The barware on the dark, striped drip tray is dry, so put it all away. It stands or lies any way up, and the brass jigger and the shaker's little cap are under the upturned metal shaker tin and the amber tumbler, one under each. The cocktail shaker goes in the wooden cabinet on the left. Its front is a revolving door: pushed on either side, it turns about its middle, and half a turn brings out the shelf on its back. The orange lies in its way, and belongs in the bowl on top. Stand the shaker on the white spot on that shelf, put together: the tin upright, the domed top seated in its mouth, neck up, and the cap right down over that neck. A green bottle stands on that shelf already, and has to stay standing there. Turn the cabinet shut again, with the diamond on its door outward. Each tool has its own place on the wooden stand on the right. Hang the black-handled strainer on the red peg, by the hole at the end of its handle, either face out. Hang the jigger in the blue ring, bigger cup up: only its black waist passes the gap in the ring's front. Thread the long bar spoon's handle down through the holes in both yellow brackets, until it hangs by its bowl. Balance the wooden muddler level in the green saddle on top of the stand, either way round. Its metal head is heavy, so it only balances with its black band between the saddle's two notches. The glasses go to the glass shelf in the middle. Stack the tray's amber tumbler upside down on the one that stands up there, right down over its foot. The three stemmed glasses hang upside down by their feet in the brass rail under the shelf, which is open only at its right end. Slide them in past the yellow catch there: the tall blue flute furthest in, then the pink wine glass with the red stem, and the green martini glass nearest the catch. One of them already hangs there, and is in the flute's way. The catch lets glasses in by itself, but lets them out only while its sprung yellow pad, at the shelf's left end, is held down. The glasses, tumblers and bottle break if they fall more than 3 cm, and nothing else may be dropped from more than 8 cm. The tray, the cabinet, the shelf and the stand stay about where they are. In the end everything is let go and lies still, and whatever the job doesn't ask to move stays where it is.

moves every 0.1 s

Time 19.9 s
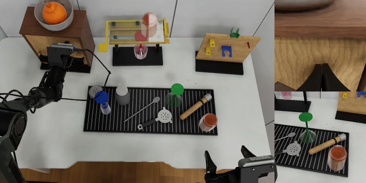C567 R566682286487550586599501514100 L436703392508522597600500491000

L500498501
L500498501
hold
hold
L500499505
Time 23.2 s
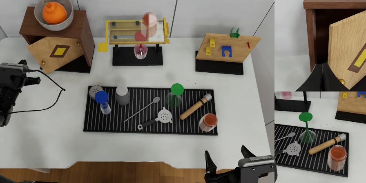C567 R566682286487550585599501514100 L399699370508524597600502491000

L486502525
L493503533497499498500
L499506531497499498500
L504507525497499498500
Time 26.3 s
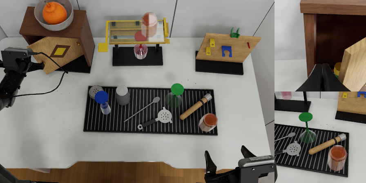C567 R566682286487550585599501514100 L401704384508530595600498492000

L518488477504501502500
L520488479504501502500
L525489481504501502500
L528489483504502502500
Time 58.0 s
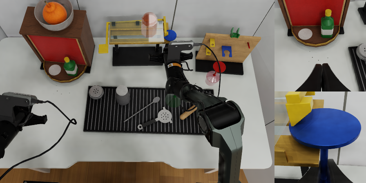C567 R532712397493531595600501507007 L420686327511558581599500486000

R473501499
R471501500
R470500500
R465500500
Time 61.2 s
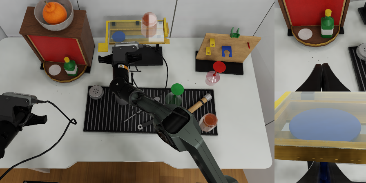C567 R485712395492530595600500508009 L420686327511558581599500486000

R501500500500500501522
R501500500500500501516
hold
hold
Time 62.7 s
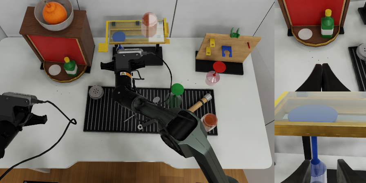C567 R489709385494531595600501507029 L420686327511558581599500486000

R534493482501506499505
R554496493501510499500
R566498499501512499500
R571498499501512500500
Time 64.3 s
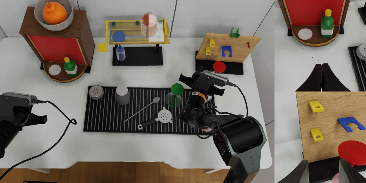C567 R570712367537530588592501461032 L420686327511558581599500486000

R544529493500507502500
R525522496500504500500
R511513498
R503507499
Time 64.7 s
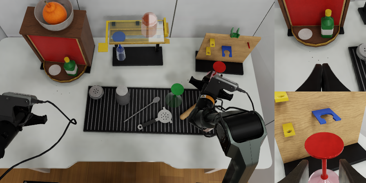C567 R579717366541530586590503456032 L420686327511558581599500486000

R501505499
R500506499
R499506499
R499505499
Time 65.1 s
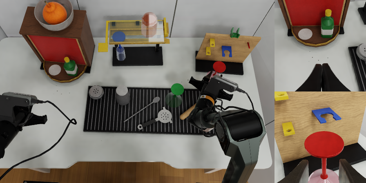C567 R579718366541530586590502457032 L420686327511558581599500486000

R500503499
hold
hold
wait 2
R504508507
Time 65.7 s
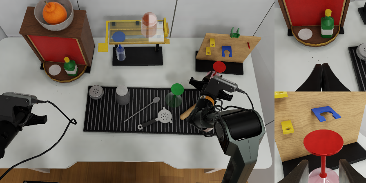C567 R580719365541530586590501456032 L420686327511558581599500486000

R507516514
R508521520
R510520523
R508515521
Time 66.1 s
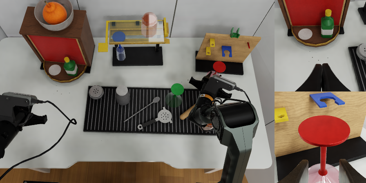C567 R582727370541532585590500457032 L420686327511558581599500486000

R506510517
R505507515
R505506514
R504502510
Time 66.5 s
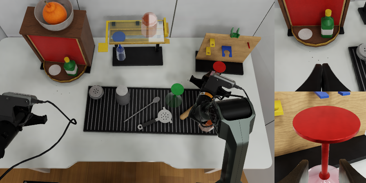C567 R583731373541532585590501457032 L420686327511558581599500486000

R502499507
R501496505
R501496505
R501496504502500501468
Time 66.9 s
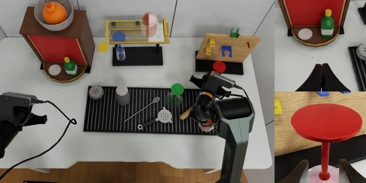C567 R583732374541532586590501457025 L420686327511558581599500486000

R501496504502500501468
R501496504501500500482
R501497503501500500494
R500498502501500500494
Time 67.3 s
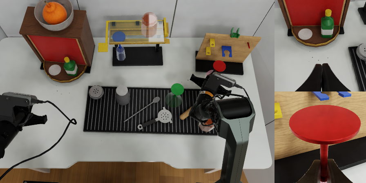C567 R584731375541531586590502457007 L420686327511558581599500486000

R500499500500499500494
R500489500
R500479499
R500470499
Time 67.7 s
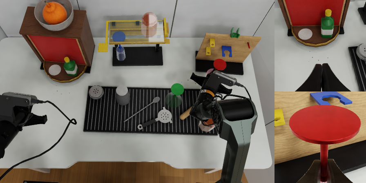C567 R583727376540531587591502458007 L420686327511558581599500486000

R500465498
R501468496
R501472495
R501483495
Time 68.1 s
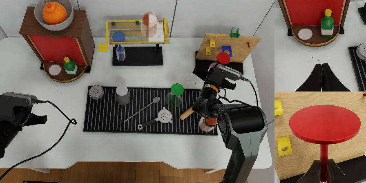C567 R583717376540530587591502458007 L420686327511558581599500486000

R500493495
R500499496
R499500496
R499500496
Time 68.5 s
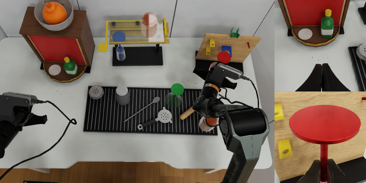C567 R584716376540530587591502458007 L420686327511558581599500486000

R500499496
R500499497
hold
hold
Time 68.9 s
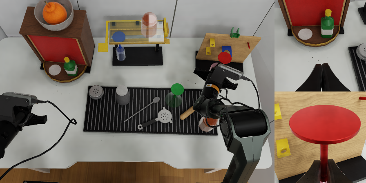C567 R584716375540531586590502457007 L420686327511558581599500486000

hold
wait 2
R487498500501495501494
R474496500502489502494
R460494508502482503494
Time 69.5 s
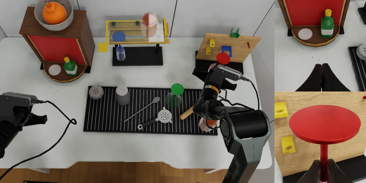C567 R581715374536531588592502462007 L420686327511558581599500486000

R449492516503477503494
R446492527502475503494
R445492535502475503494
R446490541502475501494
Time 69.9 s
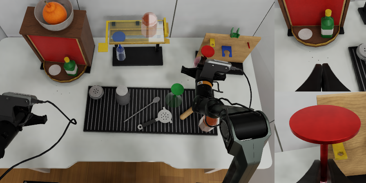C567 R565712382511530595599507487007 L420686327511558581599500486000

R448493543501476499494
R453497539499477496494
R457499535498479495494
R463502524498485496494
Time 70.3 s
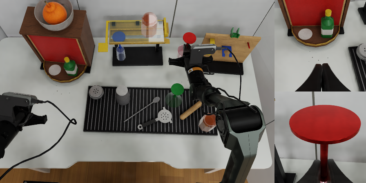C567 R550710393488530595599503511007 L420686327511558581599500486000

R470504515498491497494
R474506508499496498494
R473506504
R481504503
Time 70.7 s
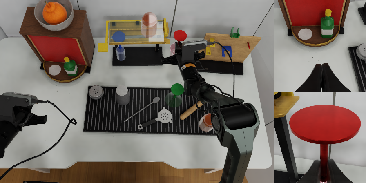C567 R542712395484532593599501517007 L420686327511558581599500486000

R490503503
R496501503
R497501503
R497501503
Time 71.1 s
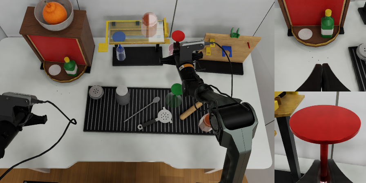C567 R541712395484532593599501517007 L420686327511558581599500486000

R497501503
R497501503
R498500502
hold
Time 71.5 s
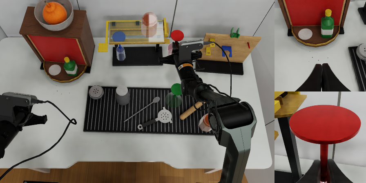C567 R540712396484532593599501517007 L420686327511558581599500486000

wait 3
R498500500
R495501500
R493501500
R492501500
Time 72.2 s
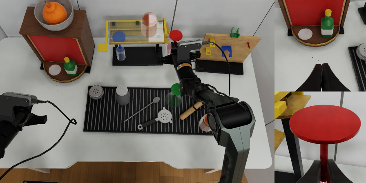C567 R539712396484531594599501517007 L420686327511558581599500486000

R493500500
R493500500
R493500500
R492500500
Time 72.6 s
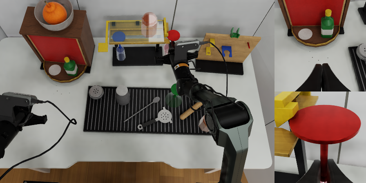C567 R536712396484531594599501517007 L420686327511558581599500486000

R495501500
R497500500
R498499500
R498499500
R498498500
R498498500
R498499500
R498499500
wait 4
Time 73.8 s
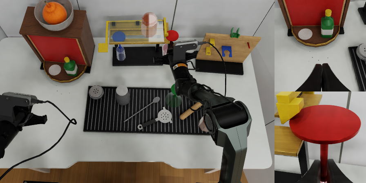C567 R535713396484532593599501516007 L420686327511558581599500486000

R492499499
R485499499
R478500499
R476500499
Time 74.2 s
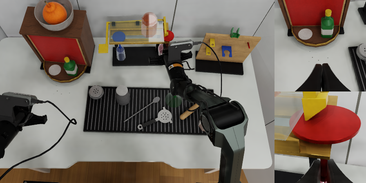C567 R530712396483532593598501517007 L420686327511558581599500486000

R477500500
R478500500
R473500501
R469500500
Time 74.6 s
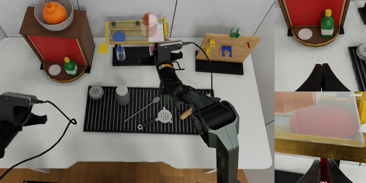C567 R520712396483531593598501518007 L420686327511558581599500486000

R466499500
R469501500499501501494
R479503500
R484503500
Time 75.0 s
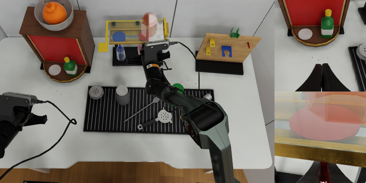C567 R509712395483531594598501518007 L420686327511558581599500486000

R487503500
R488503501
R489503500
R492503500
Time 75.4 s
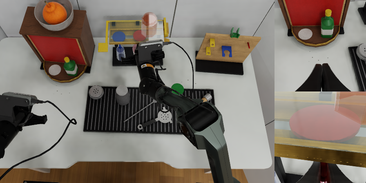C567 R504712395483531594598501518007 L420686327511558581599500486000

R494503500
R494504501
R494504501
R494504501
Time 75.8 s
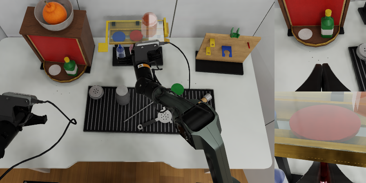C567 R501712395483531594598501518007 L420686327511558581599500486000

R497504500
R500503500
R503503501
R504503501
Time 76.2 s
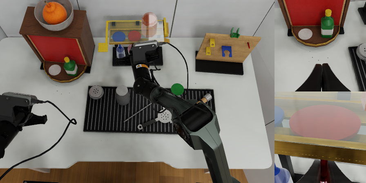C567 R500712395483531593598501518007 L420686327511558581599500486000

R504503501
R504503501
R504502501
R504502501
R504502501
R503501501
R502501500
hold
R501501500500500500522
R501501500500500500522
R501501500500500500516
hold
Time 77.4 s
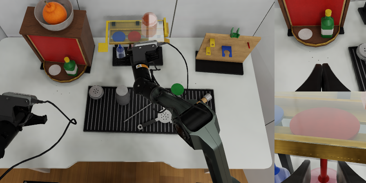C567 R500712395483531593598501518028 L420686327511558581599500486000

hold
hold
hold
hold
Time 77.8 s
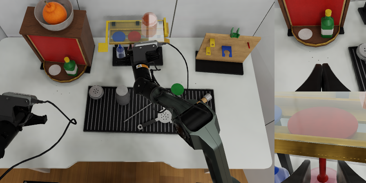C567 R500712395483531593598502517028 L420686327511558581599500486000

hold
hold
hold
R502496487
R503492474
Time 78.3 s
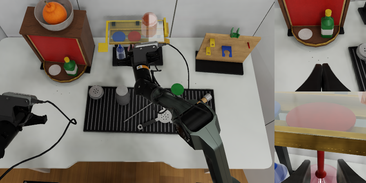C567 R502713393484532593599500517028 L420686327511558581599500486000

R504487465
R501480461
R496485455501493501540
R493492451501488499540
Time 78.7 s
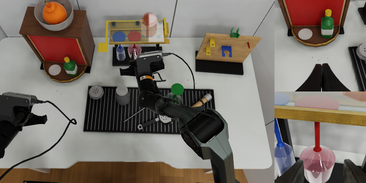C567 R504710380482533593598499519051 L420686327511558581599500486000

R490502444499482498532
R488507440497479497513
R487512437495477498500
R488515436493477498500
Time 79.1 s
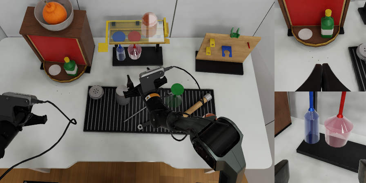C567 R503715361464539585592497540074 L420686327511558581599500486000

R485517440491478499500
R482518444490478498500
R478518457490480498500
R477518467490482497500
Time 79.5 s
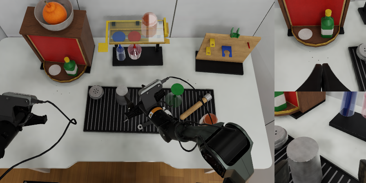C567 R499720345447548570580501560074 L420686327511558581599500486000

R483511480494489498500
R490506489497494498500
R495502495
R497502496
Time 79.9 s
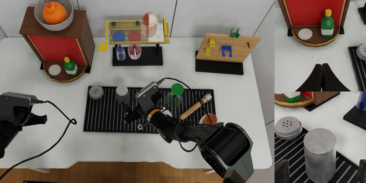C567 R497722342443550565576502565074 L420686327511558581599500486000

R497502497
R497501497
R497501497
R498500498
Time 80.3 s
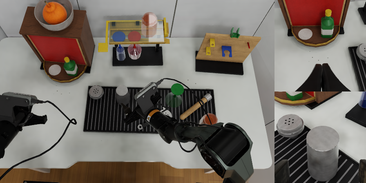C567 R496723341443551564576502565074 L420686327511558581599500486000

hold
hold
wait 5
R494504509
R487510517
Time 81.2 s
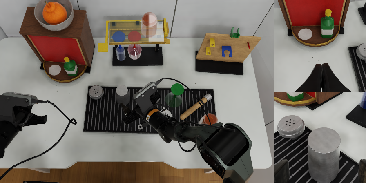C567 R495723342443551564576502566074 L420686327511558581599500486000

R483515523
R484520523
R488519518
R491516514
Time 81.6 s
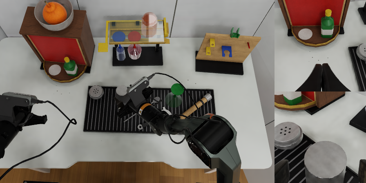C567 R489727348443550565575502566074 L420686327511558581599500486000

R493514511
R493513511
R496510508
R500508504
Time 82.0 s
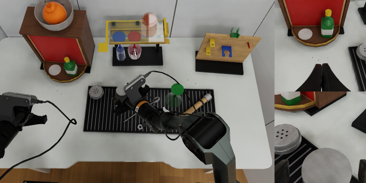C567 R487729351443551564575502566074 L420686327511558581599500486000

R502506502
R502506501
R502506501498501500462
R502506501498501500462
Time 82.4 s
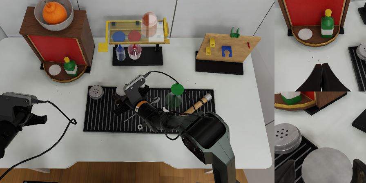C567 R486729351443551564575502566055 L420686327511558581599500486000

R502505501499500500476
R502504500499500500488
R502503500499501500488
R502503500499501500488
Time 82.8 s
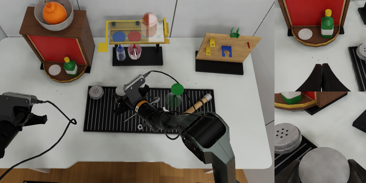C567 R486729351442551564575501566049 L420686327511558581599500486000

R502489500
R501475500
R501462499
R500449501
